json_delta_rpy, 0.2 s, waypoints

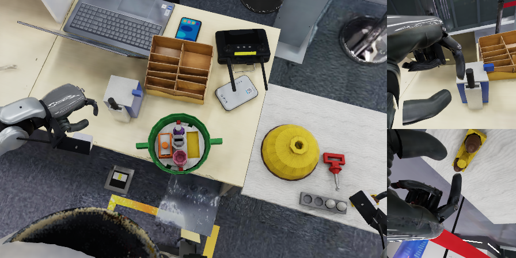R 339 -584 82, 10 10 -99, 98 -20 7, 28, tips 66 128 79, 21 157 113, 8 114 53, -11 115 52, -33 111 53. L 345 254 209, 6 -35 -94, -80 54 -25, 23, tips 45 -113 92, 15 -138 114, -6 -101 57, -21 -103 55, -45 -99 55. Camera 157 -85 1002, 28 7 -96, 26 -97 0

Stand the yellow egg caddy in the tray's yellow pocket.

{"right": {"position": {"x": -5.2, "y": -5.7, "z": 0.0}, "rotation": {"roll": 9.8, "pitch": 0.6, "yaw": -9.3}, "grip": 0.37, "thumb": {"thumb_x": 0.0, "thumb_y": 0.0, "thumb_z": -0.1}, "index": {"index_x": 0.0, "index_y": -0.8, "index_z": -0.1}}, "left": {"grip": 0.32, "index": {"index_x": 0.0, "index_y": 0.3, "index_z": -0.1}}}
